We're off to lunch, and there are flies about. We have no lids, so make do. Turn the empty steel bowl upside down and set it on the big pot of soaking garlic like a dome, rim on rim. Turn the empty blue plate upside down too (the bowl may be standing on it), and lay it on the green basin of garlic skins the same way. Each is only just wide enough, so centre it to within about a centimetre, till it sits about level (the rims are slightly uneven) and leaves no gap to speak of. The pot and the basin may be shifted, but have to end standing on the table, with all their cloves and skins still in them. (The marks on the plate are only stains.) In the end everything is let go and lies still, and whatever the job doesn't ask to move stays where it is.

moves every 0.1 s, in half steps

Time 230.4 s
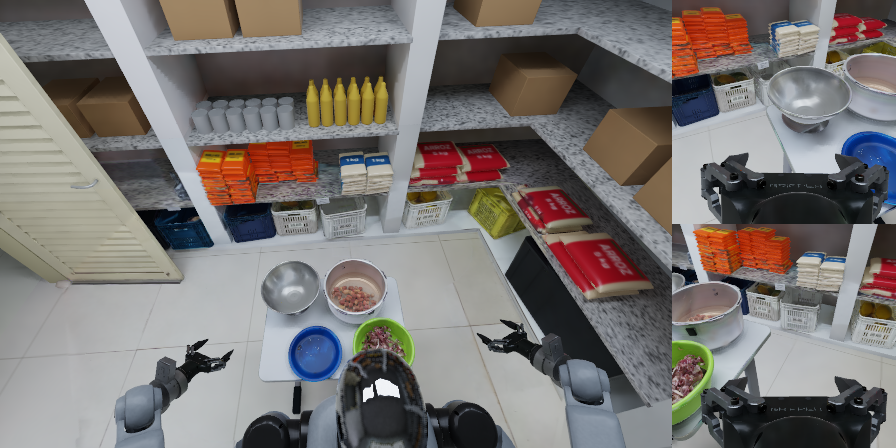C549 R625754357463558573589500545102e633718216 L399756341529559576594499466102e410720201

R490504497504496498460
R480506496509490495460
R463514493515482493460e487488485
R449518491519478490466e485492483
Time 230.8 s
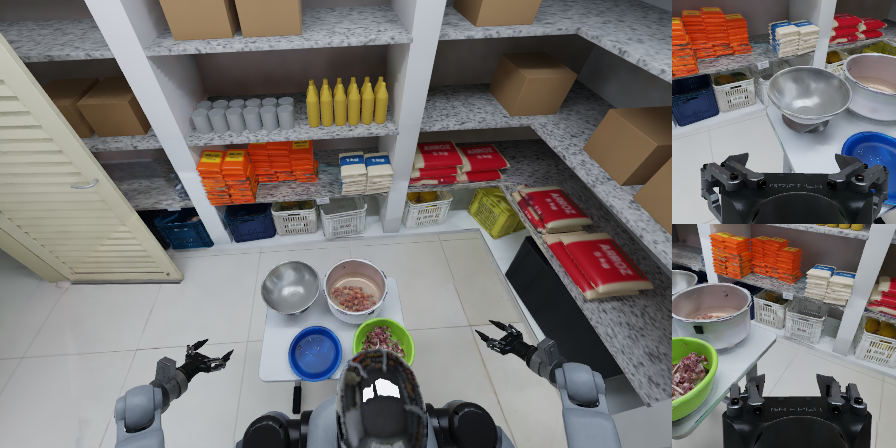C549 R621755357459553574584491553057e631718215 L399756341529559576594499466102e410720201

R439528490523474486478
R428524498530472483488
R425524505532472481500
R425522511532474479500
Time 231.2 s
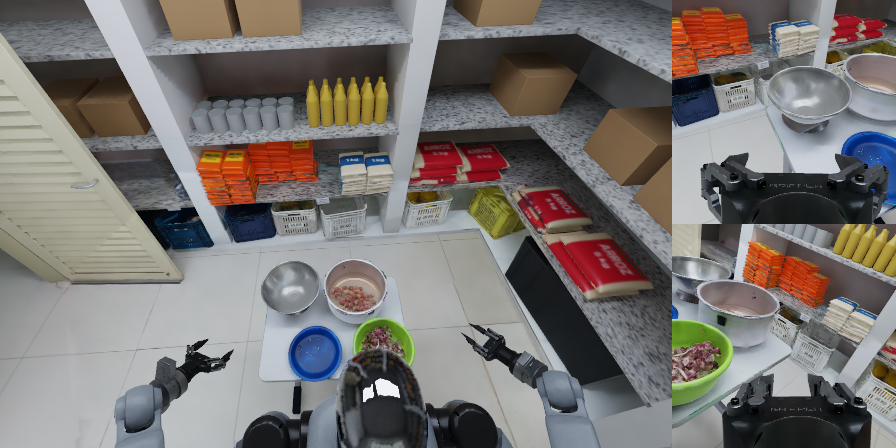C549 R609760357452545575572470563041e629720213 L399756341529559576594499466102e410720201

R426518519532476477500
R424516523534478477500
R423514531534478475500
R425514535532480475500
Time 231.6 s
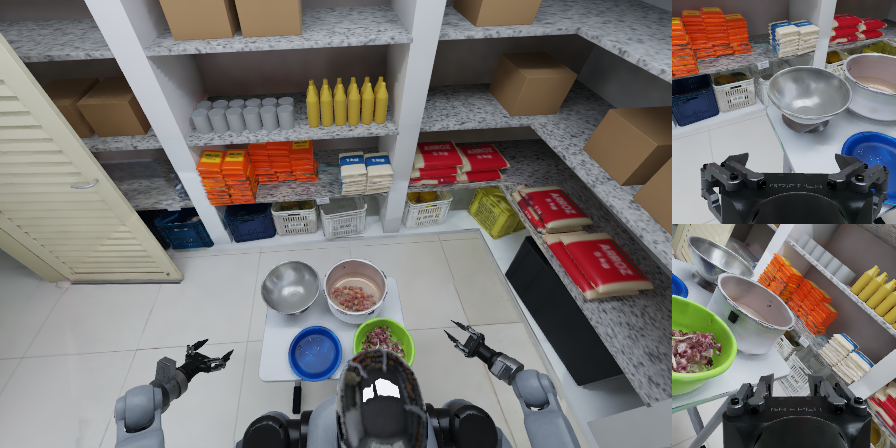C549 R596764362448537577553443563041e629726215 L399756341529559576594499466102e410720201

R426510542533480473500
R428510544531482471500
R429506548531484469500
R429504550531486467500
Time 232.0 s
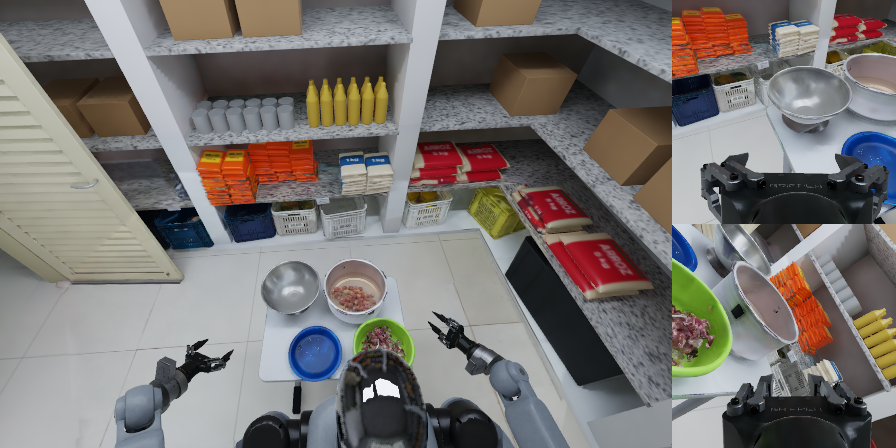C549 R582767372447532579526418550041e636733226 L399756341529559576594499466102e410720201

R433504554531488467500
R433504556529488466500
R439506557527488464500
R441504557525488462500
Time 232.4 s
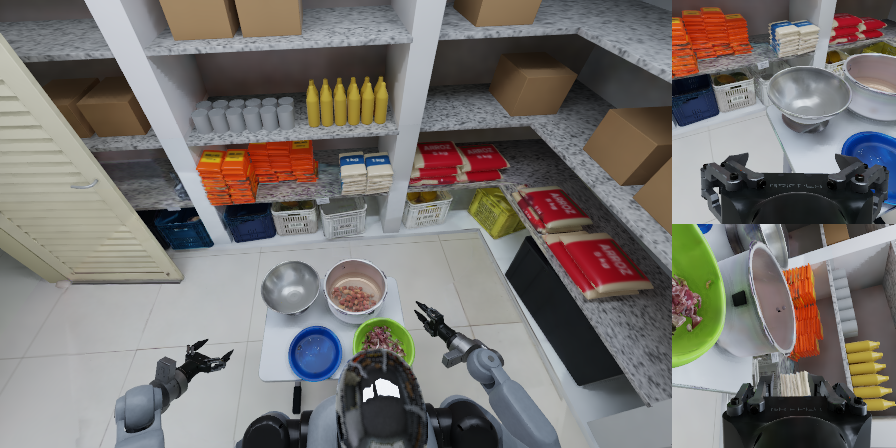C549 R570769384449529581499406533041e643737241 L399756341529559576594499466102e410720201

R447506557524490462500
R451504556524492462500
R460504547519492466500
R464504539515494471500
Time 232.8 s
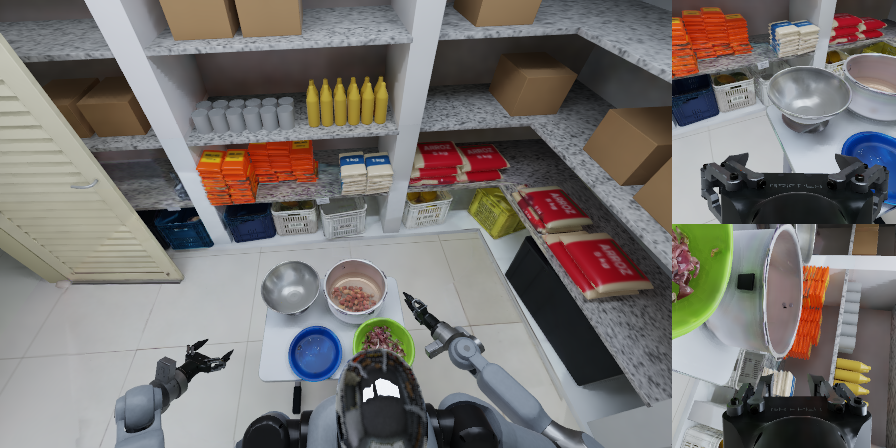C549 R562770395453530583472406518041e650737260 L399756341529559576594499466102e410720201

R470508545513494465500
R465508551514494461500
R467504555516494457500
R465504553514494457500
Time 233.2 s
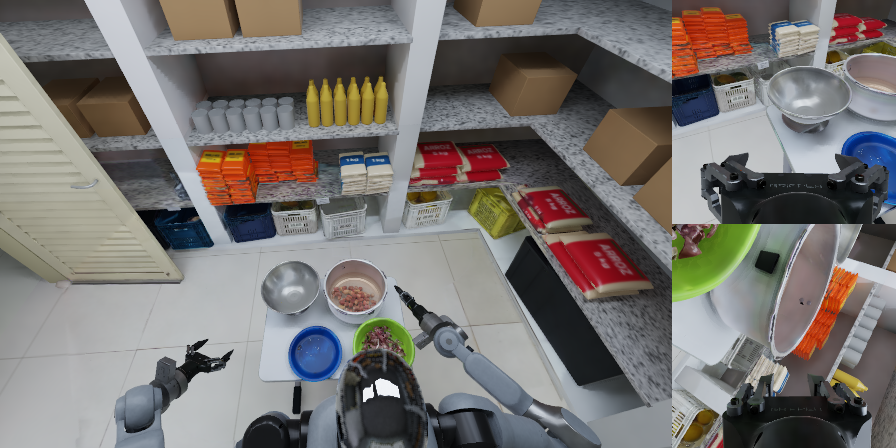C549 R557771403458534584448415508041e648744273 L399756341529559576594499466102e410720201

R467504549512492455500
R470504547512492455500
R476506544510492455500
R476506540508492457500
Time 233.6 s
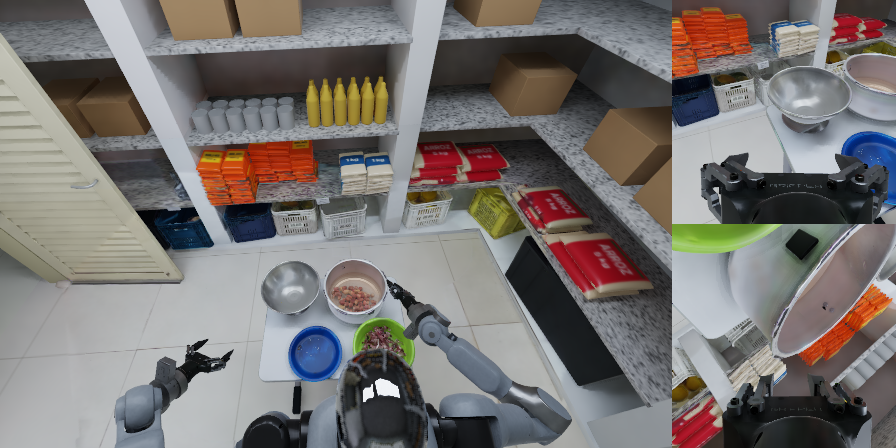C549 R551773413467541585420440498041e641753289 L399756341529559576594499466102e410720201

R481506536506492454500
R483508533504492454500
R485506529502492454500
R488506525500490454500
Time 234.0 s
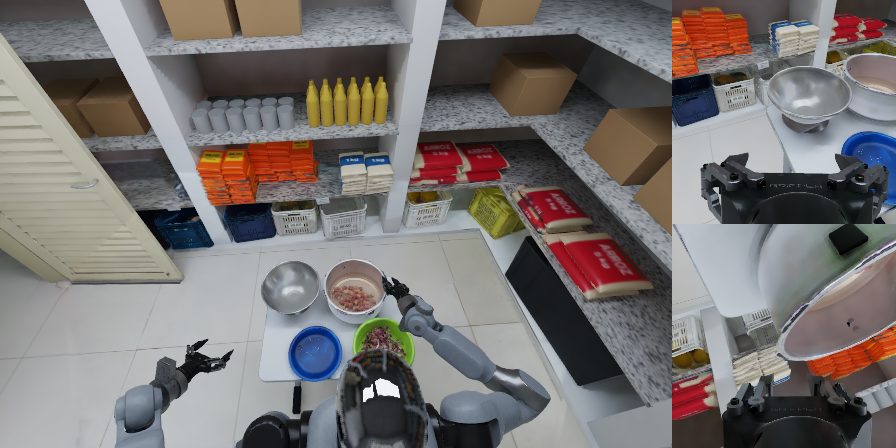C549 R548775419477549584405470491041e635756302 L399756341529559576594499466102e410720201

R490504519500490460500
R495506516499492464500
R497506510499494472500
R495504508498496478500
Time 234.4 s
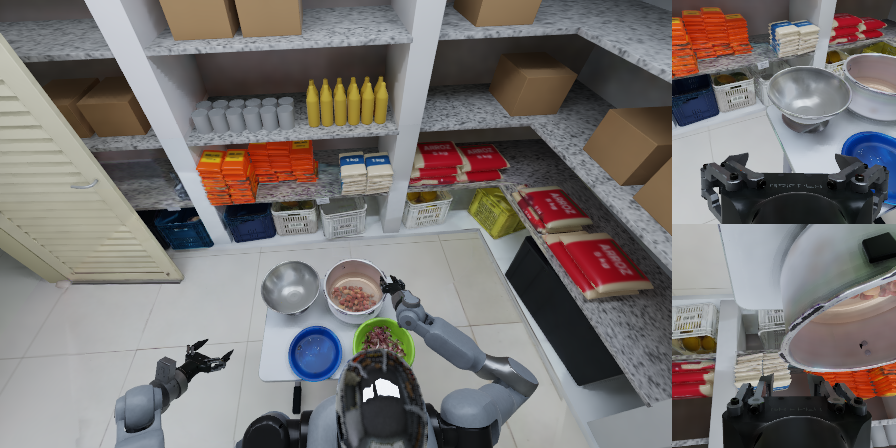C549 R547776421484554582401493486041e631756311 L399756341529559576594499466102e410720201

R499502506499498484500e501478530
R498500504499498490500e508472527
R504500502499498494500
R504500502
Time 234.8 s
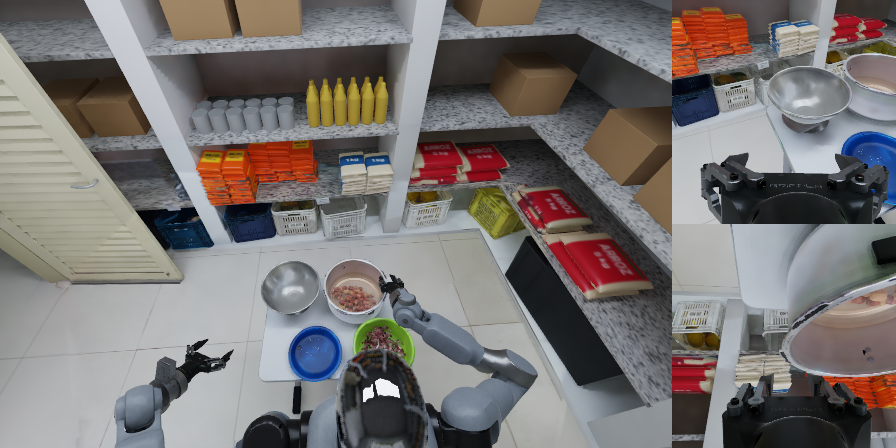C549 R546776422487556582401499484041e631753315 L399756341529559576594499466102e410720201

hold
hold
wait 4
R499520510
R498536518502502498500
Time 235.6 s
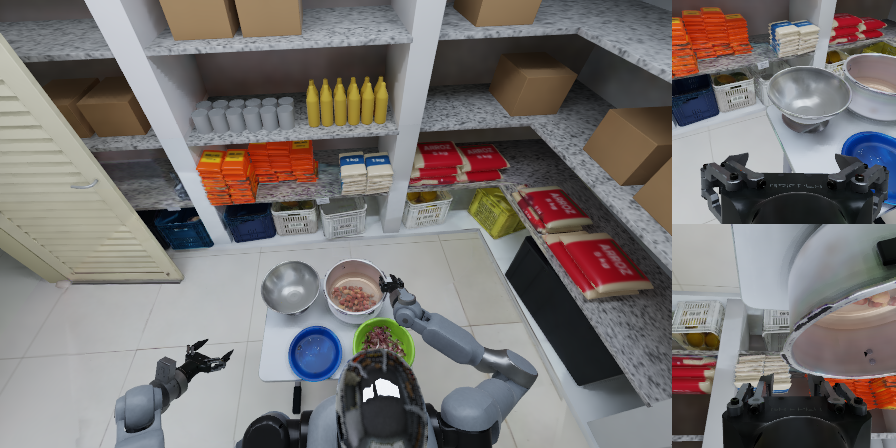C549 R546777423486556582401499484041e632752315 L399756341529559576594499466102e410720201

R500542518
R497528508e499494508
R499520508e503490508
R501516512
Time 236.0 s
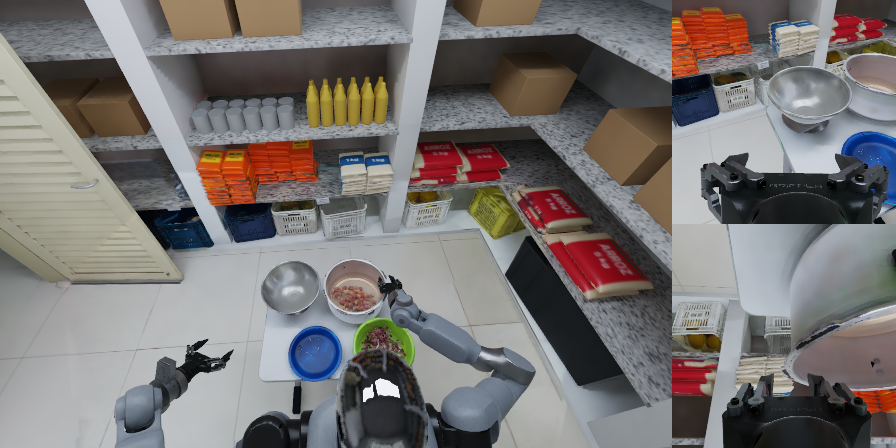C549 R546783425487555582401500485041e631752316 L399756341529559576594499466102e410720201

R501518510
R499514508
R497512506
R497512506
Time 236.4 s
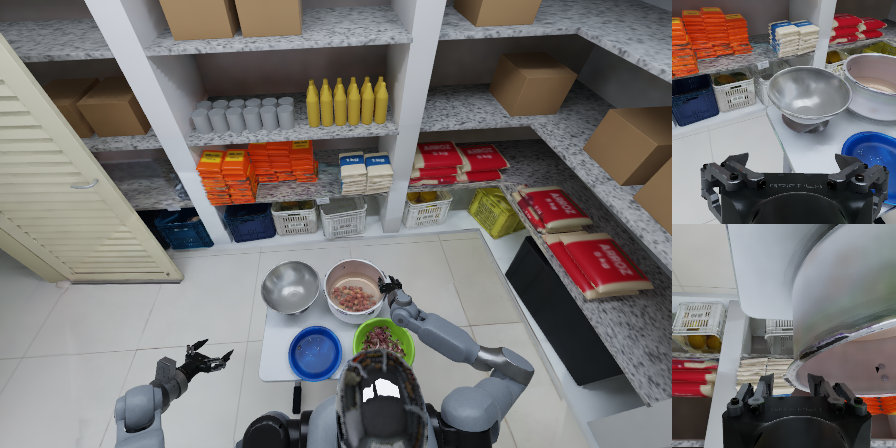C549 R547787427488555582401501485041e630753316 L399756341529559576594499466102e410720201

R497510506
R498510504
R498510504
R498508504
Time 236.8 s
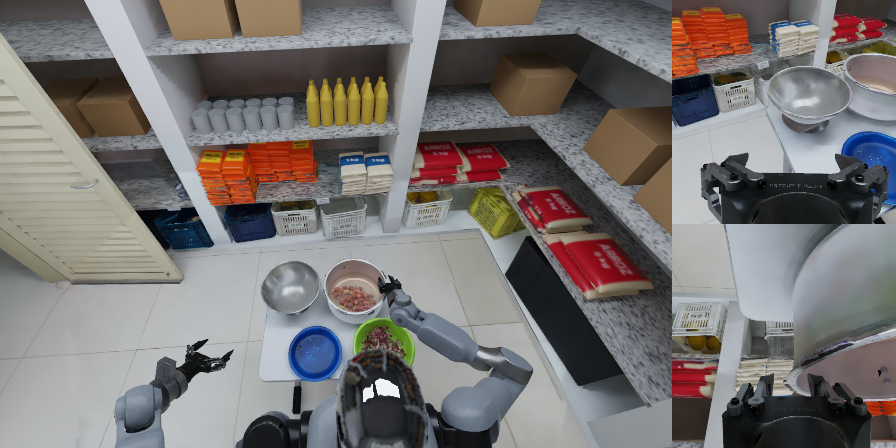C549 R547788428488555582401501485041e630753317 L399756341529559576594499466102e410720201

R498504502500500500460
R498502500500500500460
R498500500500500500471
R502500500500502500480
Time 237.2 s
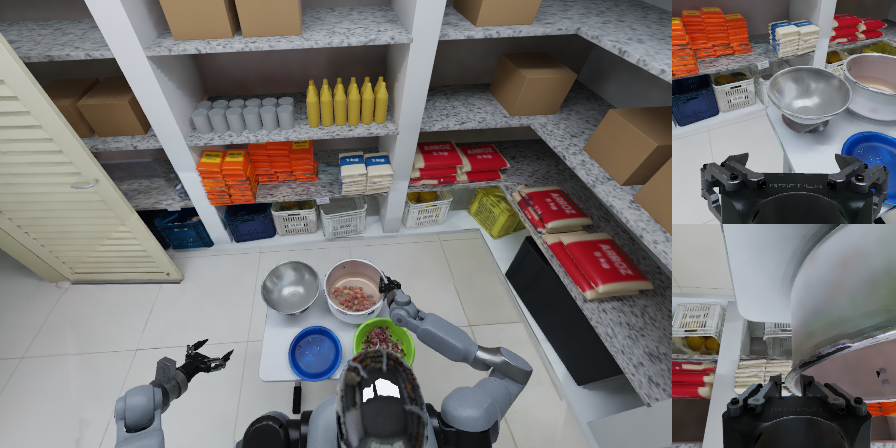C549 R546789428487556582401500485021e630753317 L399756341529559576594499466102e410720201

R502500500500502500480
R502500500500502500480
hold
hold
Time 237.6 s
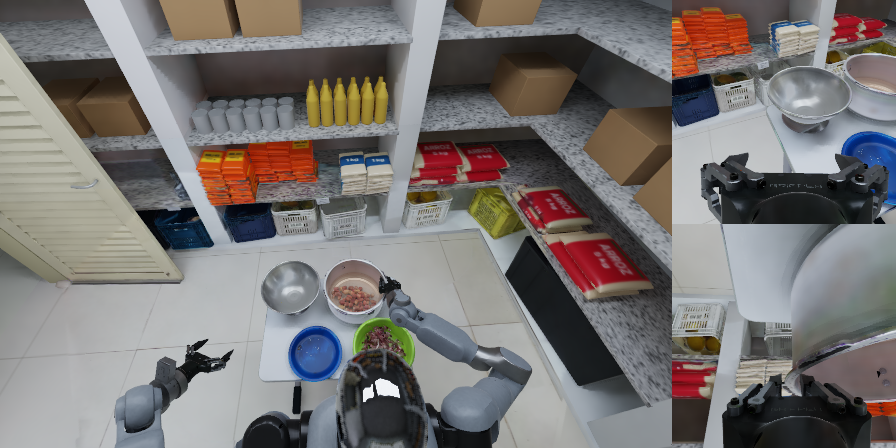C549 R546789428488556582401500485021e630753317 L399756341529559576594499466102e410720201

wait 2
R508500501
R512500501
R524500504
R535500507
R551500509
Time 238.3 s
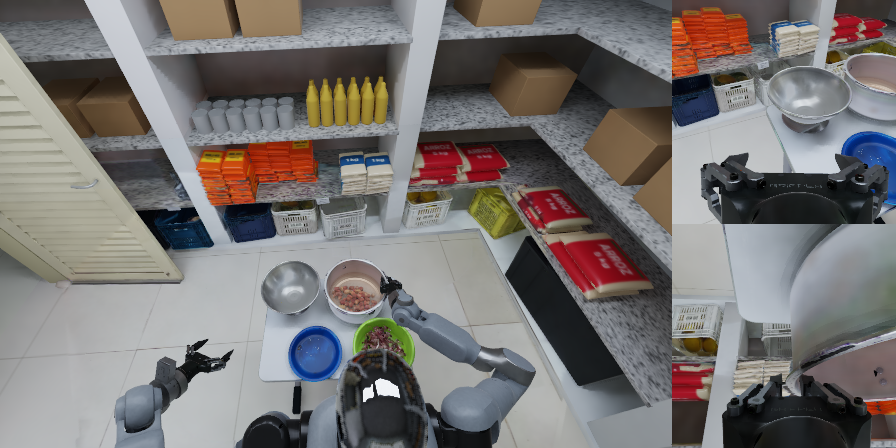C549 R547789428486556582401498484020e631752316 L399756341529559576594499466102e410720201

R565500512
R571498514
R567498514
R549498512
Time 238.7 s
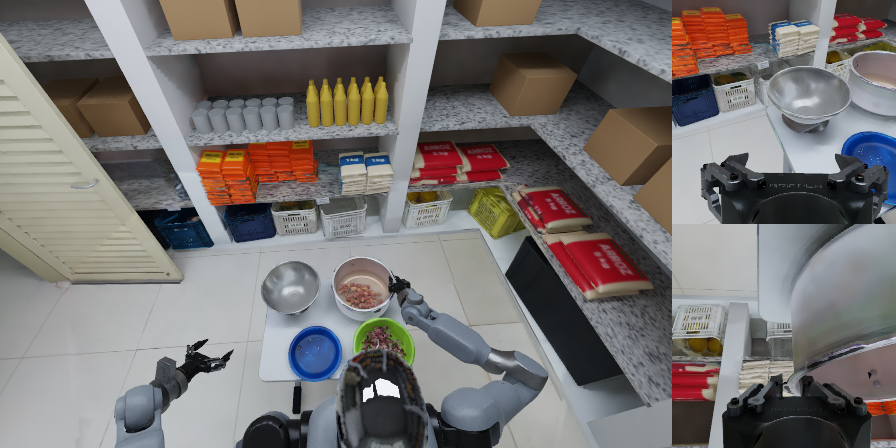C549 R556789429486556582401499484019e637748312 L399756341529559576594499466102e410720201

R543498512
R539498512
R543498512
R543498512
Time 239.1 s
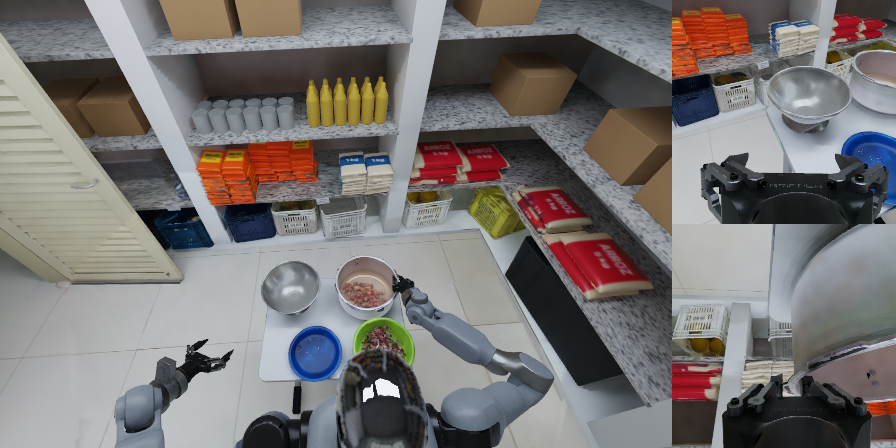C549 R560789430486556582401499484019e639746310 L399756341529559576594499466102e410720201

R533498509
R529498509
R529498509
R531498509
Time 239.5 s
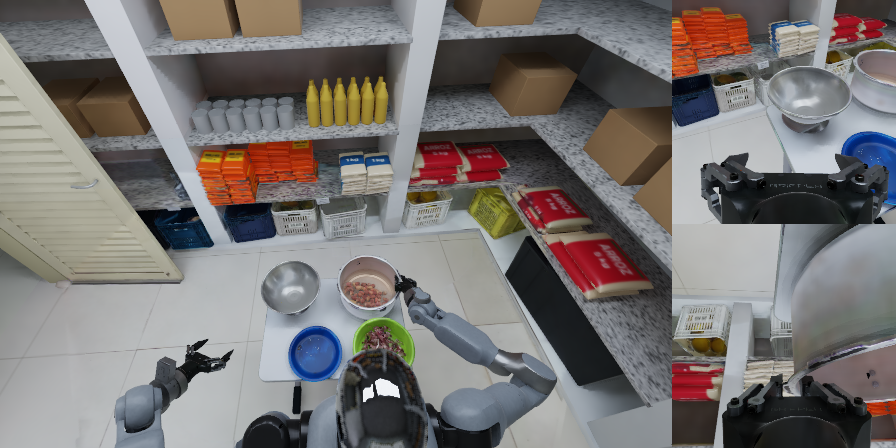C549 R562789430486556582401499484019e640745309 L399756341529559576594499466102e410720201

R531498509
R531498509
R527498508
R523498508
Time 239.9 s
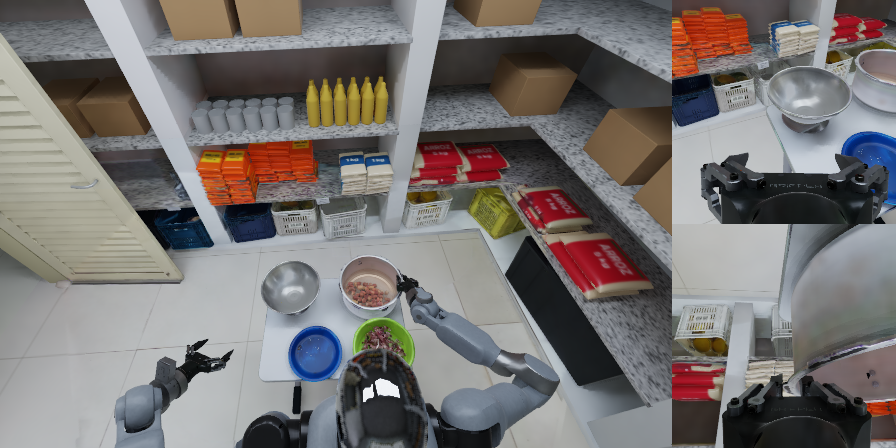C549 R564789430486556582401499484019e641744309 L399756341529559576594499466102e410720201

R521498508
R521498508
R521498508
R519498508
R519498508
R519498508
R519498508
R519498508
R519498508
R519498508
R519498508
R519498508
R514498505500502498524
R506500503500500500524
R502500500500500500521
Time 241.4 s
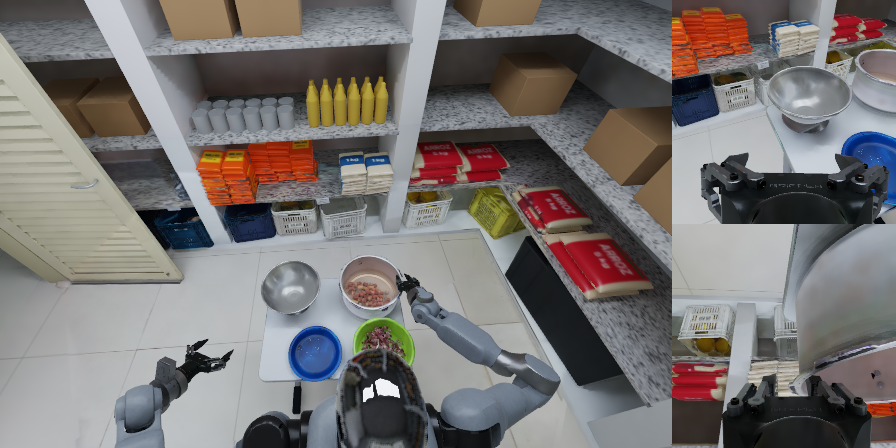C549 R566789431487556582401499485038e641744308 L399756341529559576594499466102e410720201

R490498497500498500507
R493488493
R493478489
R497458484
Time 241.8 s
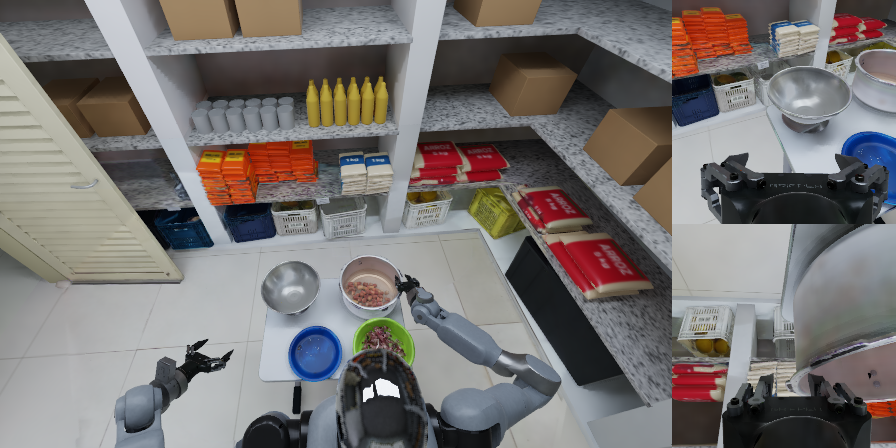C549 R565788429487556581401499485041e641744308 L399756341529559576594499466102e410720201

R500444480
R483434470508486501500
R463434463512474501500
R432460458514460501500
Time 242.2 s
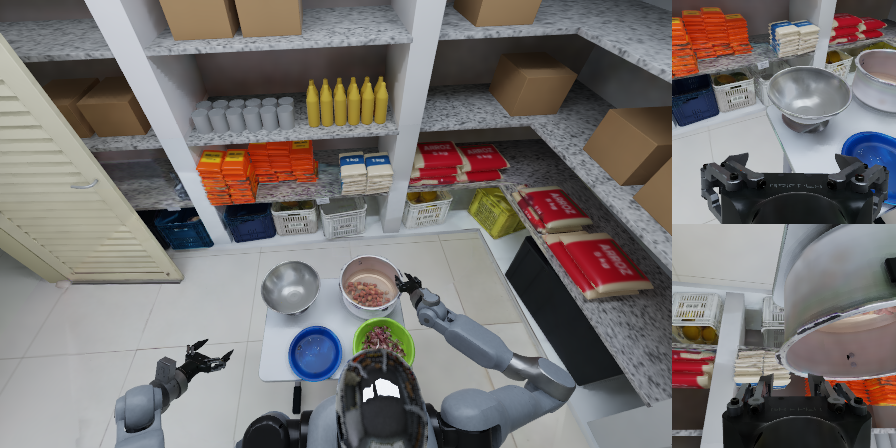C549 R561776423477552582404500473041e646738304 L399756341529559576594499466102e410720201

R409484460516454499500
R392508450516452497500
R382508445516454495500
R375510441514456495500e483532509
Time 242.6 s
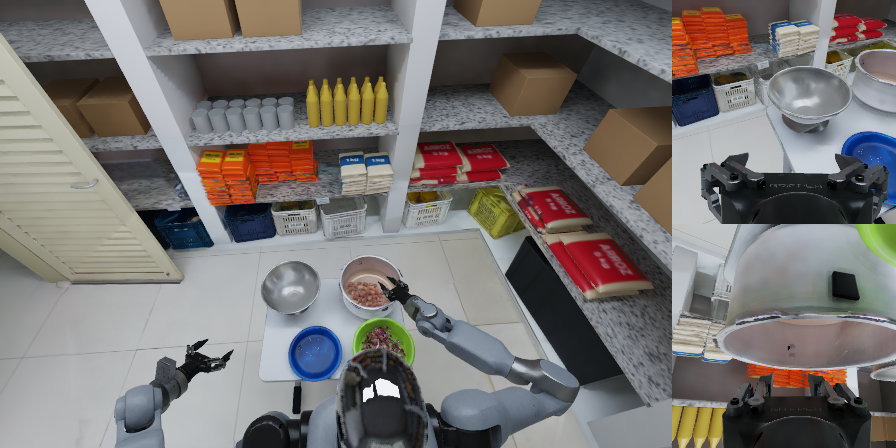C549 R540775415453542578417509445041e647737303 L399756341529559576594499466102e410720201

R369506440514458495500e474542516
R371508442512462495500
R371508442511464493500
R371510442511466493500
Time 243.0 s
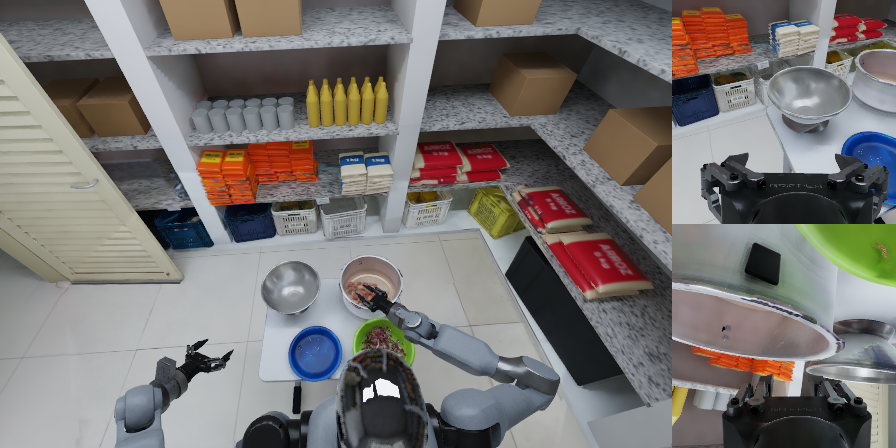C549 R515776404437538567434519427041e640745309 L399756341529559576594499466102e410720201

R372510444511468493500
R372514444511468491500
R372512446511468489500
R372516448511470487500e431534556
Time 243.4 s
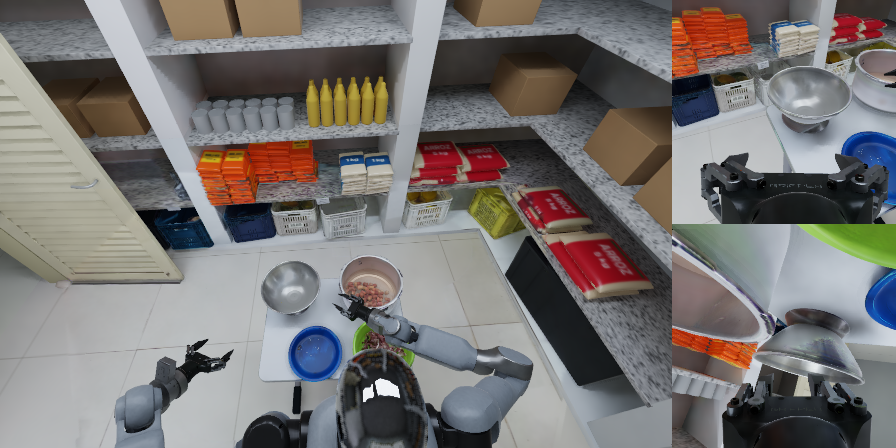C549 R490779394426537557452530418041e629751319 L399756341529559576594499466102e410720201

R372516448509470487500e426526562
R372520448507468485500
R376522455510468483500
R389526464510468481500
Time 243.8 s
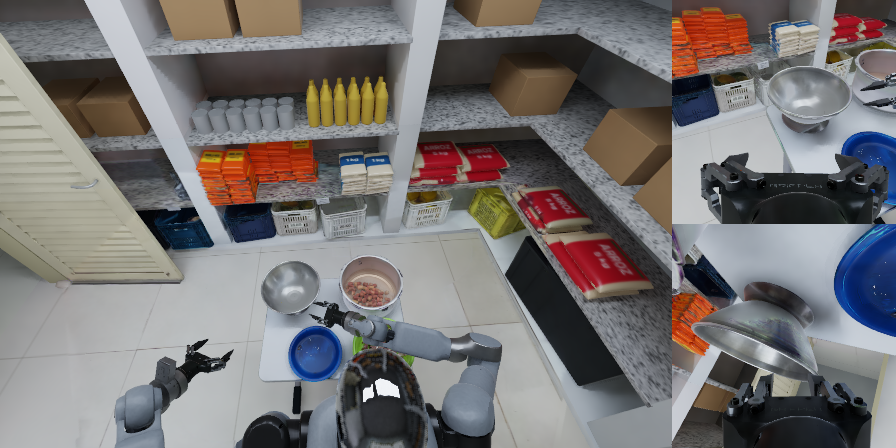C549 R465783385420542543474539412041e614754332 L399756341529559576594499466102e410720201

R402530471508470481500e424454588
R433528488506476480500e441440579
R454524496504480482500
R474520500501488486500
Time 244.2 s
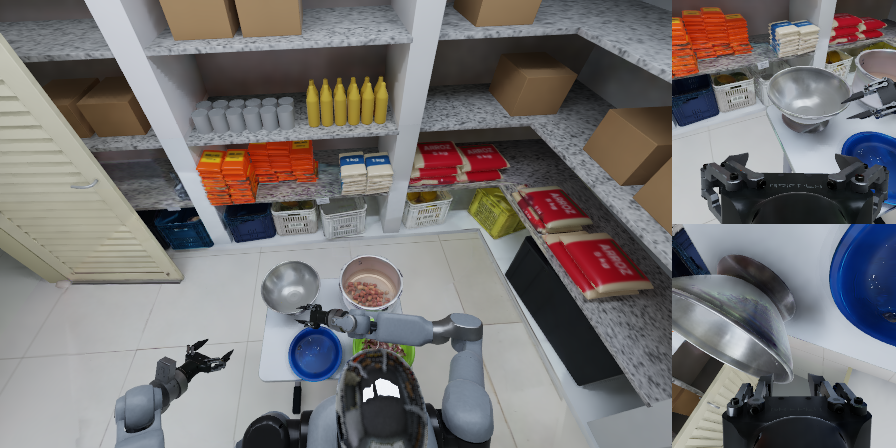C549 R452787383420550532492544411041e603746345 L399756341529559576594499466102e410720201

R486516499501492490500e479462532
R494510495501494494500e492468521
R500504502
hold
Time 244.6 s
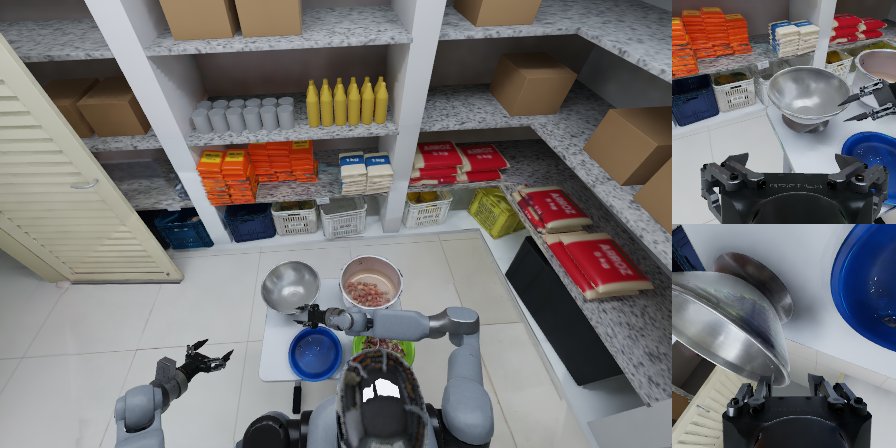C549 R451789382420553530496545411041e600742349 L399756341529559576594499466102e410720201

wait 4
R473508510
R450514518
R446516517
R471512511e469488515
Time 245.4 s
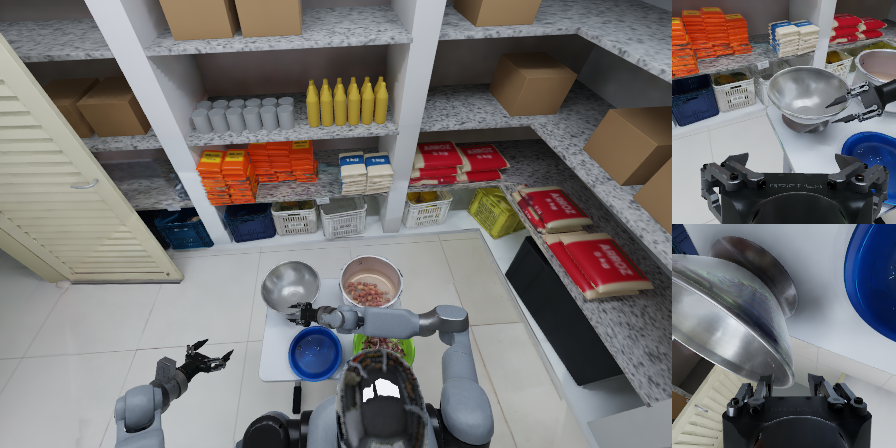C549 R443791385420553530496545411041e592743351 L399756341529559576594499466102e410720201

R477512508e474484516
R477510514
R475510512
R481508510
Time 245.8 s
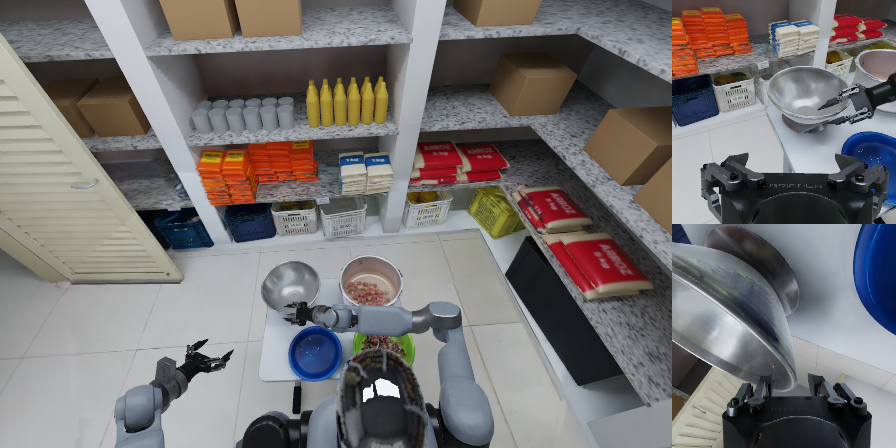C549 R438792387420553530496545411041e587741353 L399756341529559576594499466102e410720201

R483508509
R486506505
R490506503
R492506501
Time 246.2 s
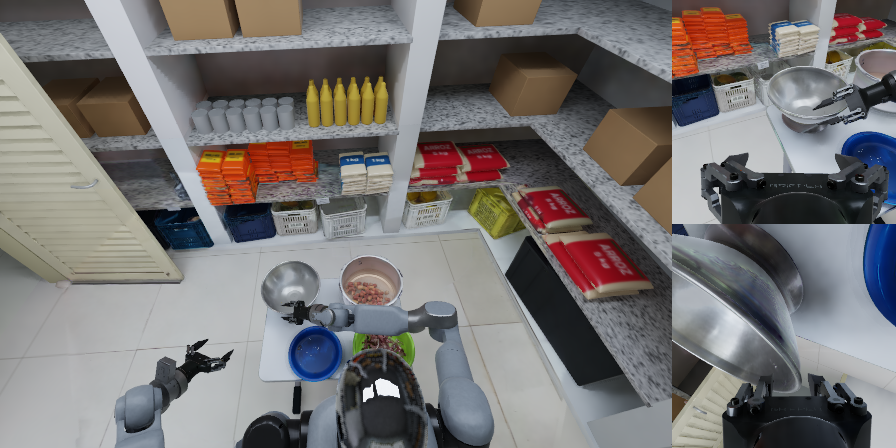C549 R436793388420553530496545411041e585742353 L399756341529559576594499466102e410720201

R492508501
R492508501
R492508499
R494506497498500500460
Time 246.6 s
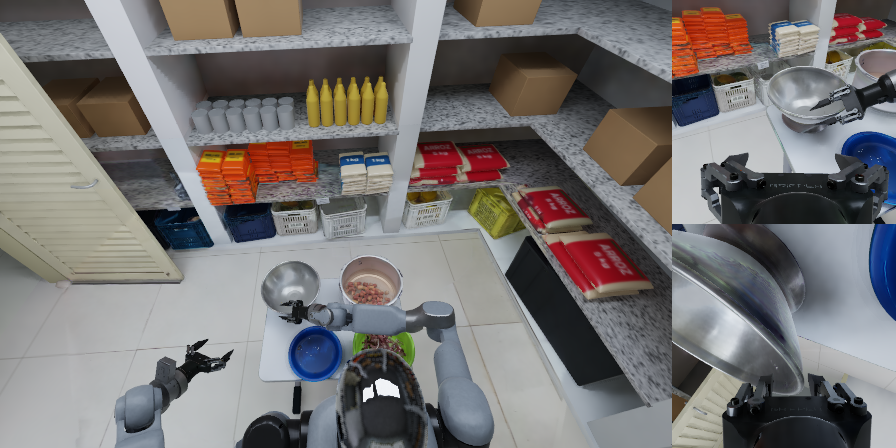C549 R434794389420552530496545411036e583742353 L399756341529559576594499466102e410720201

R498504496498500500460
R500502498498500500469e500492504
R500502498500500500489e500492504
R500500500500500500490
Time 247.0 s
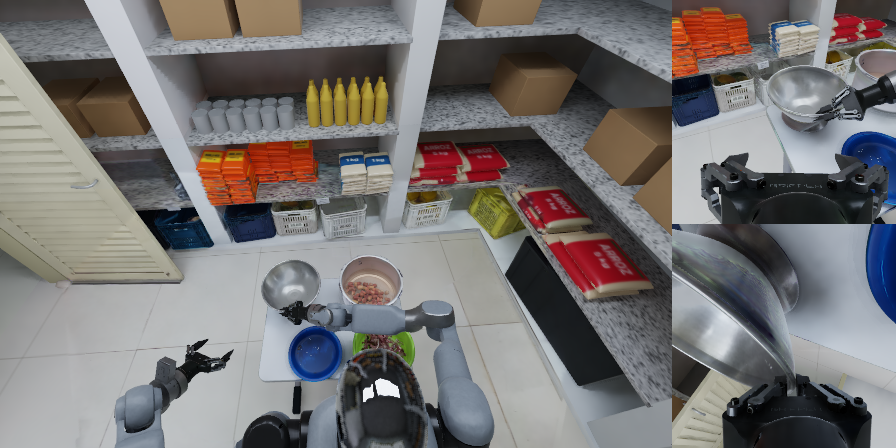C549 R434794388421553530496545411011e582741354 L399756341529559576594499466102e410720201

R500500500500500500490
R500498500500500500490
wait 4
R500492500504500500490
R500484500506500499490
R502462504510500501490
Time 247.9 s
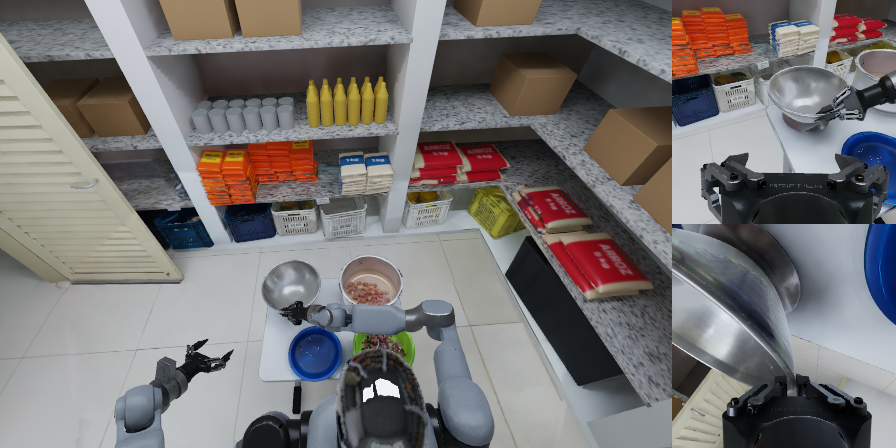C549 R434793388421553531496546411011e583740354 L399756341529559576594499466102e410720201

R503444510512502501490
R509424515501506506490
R512406519493508509490
R524390526481512514490e533464509
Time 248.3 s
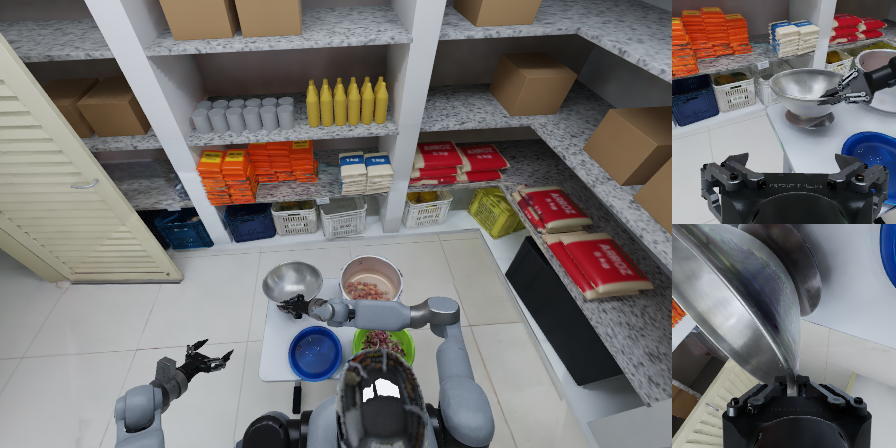C549 R436782390421552534492546411011e585737355 L399756341529559576594499466102e410720201

R532380527472512516490e539460508
R541374538472514518490
R547376538470516519490
R553388537468516521490e553464497
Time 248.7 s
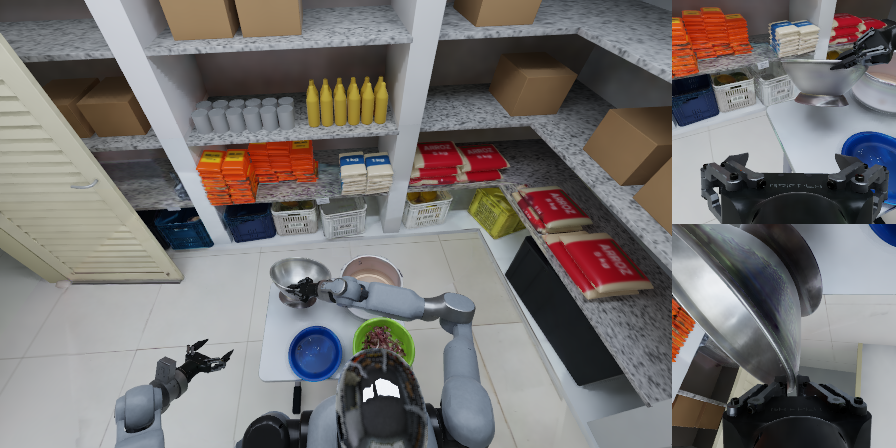C549 R445761396419551530479523405011e594732355 L399756341529559576594499466102e410720201

R555390539466514525490e556456497
R564396552468516523490
R567400554468518523490
R570412550466516525490
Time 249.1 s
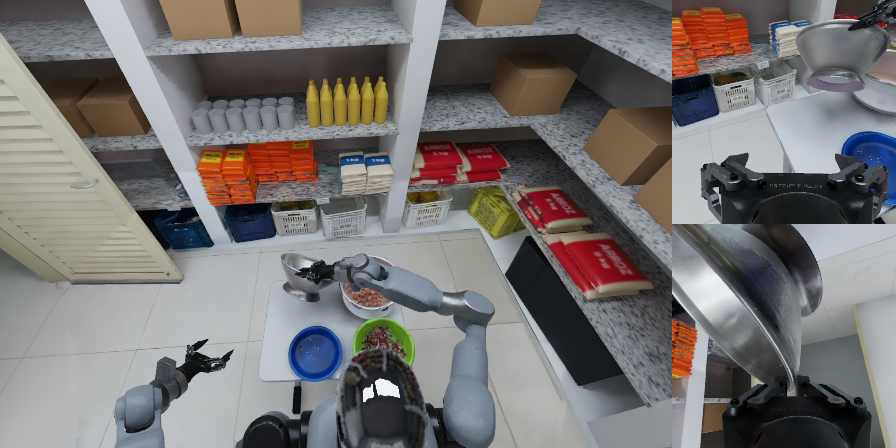C549 R458740404414544525467489406011e605726353 L399756341529559576594499466102e410720201

R572418551465516527490e560468481
R578428551465516527490e564460480
R580432553470516525490
R582440550467516529490
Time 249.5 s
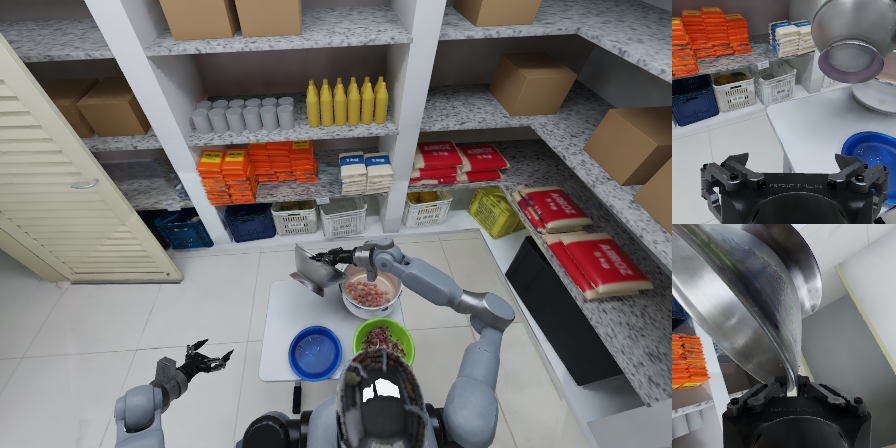C549 R473727413409534525462459417011e616722348 L399756341529559576594499466102e410720201

R582442548467516531490
R586452546469516531490e553490465
R586454546469516531490e553486465
R588466544469514531490
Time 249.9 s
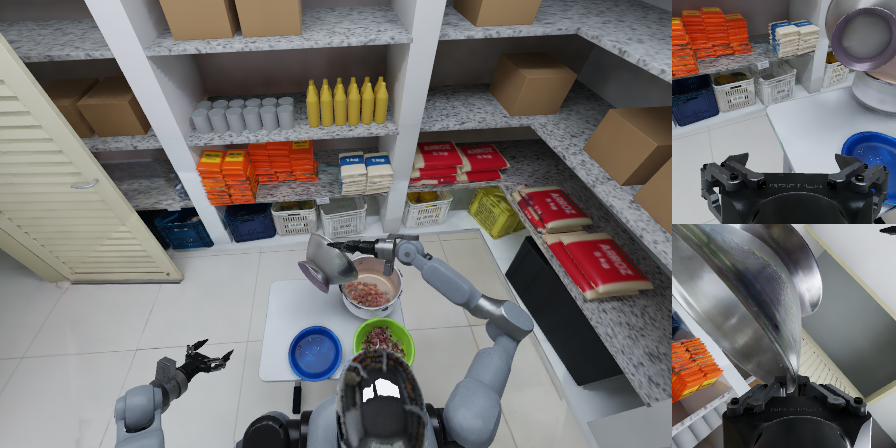C549 R490719421406520528466433434011e626723341 L399756341529559576594499466102e410720201

R589468542471514534490
R591476540471516536490
R591478536473516536490
R589486532473514536490
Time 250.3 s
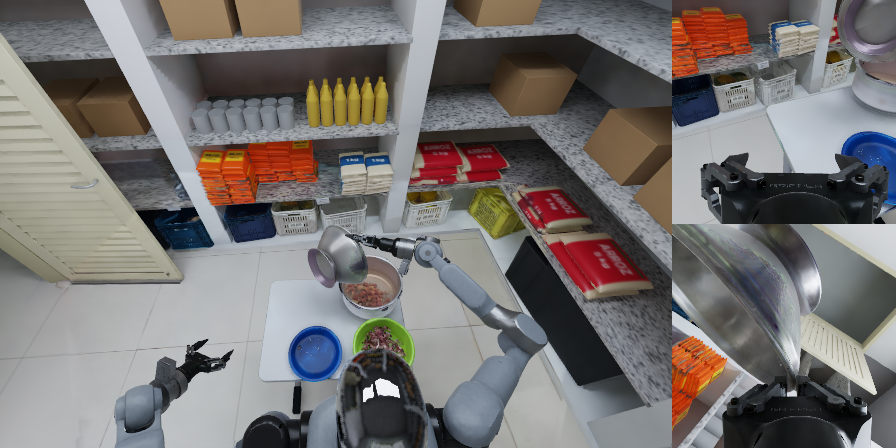C549 R507715428406505534479414453011e634726333 L399756341529559576594499466102e410720201

R590490530473514538490
R592498528475514538490
R592504526475514538490
R592510524475516538490
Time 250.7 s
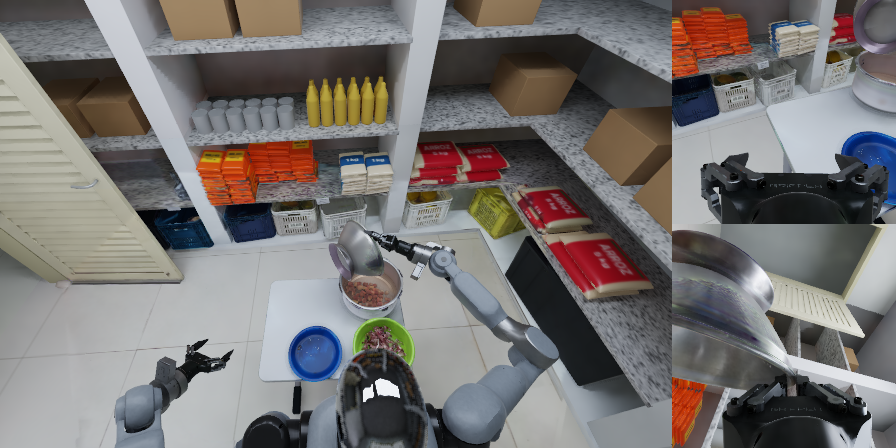C549 R524717433411488544499404472010e639730323 L399756341529559576594499466102e410720201

R589512518476516538490
R583520512478514540491
R580524507480512540491
R578534505480512540491
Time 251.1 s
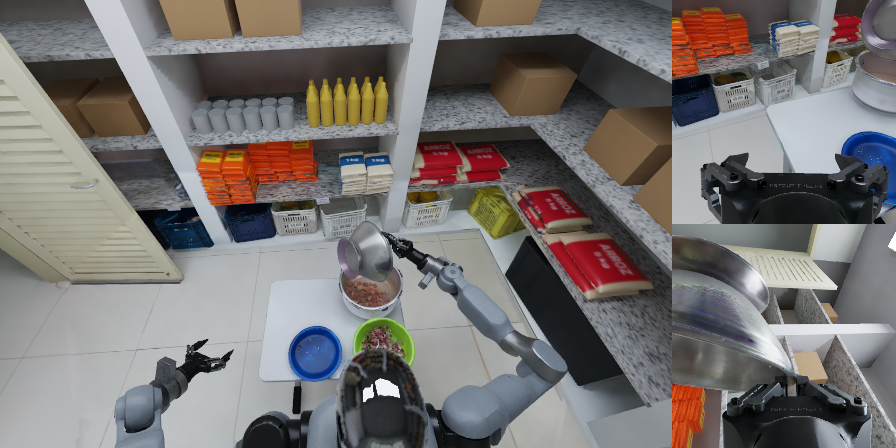C549 R540722435421473555524404487010e643735314 L399756341529559576594499466102e410720201

R580538507480514540491
R574546503480514542491e502538460
R568548500480514542491e495544461
R563556496482514543491
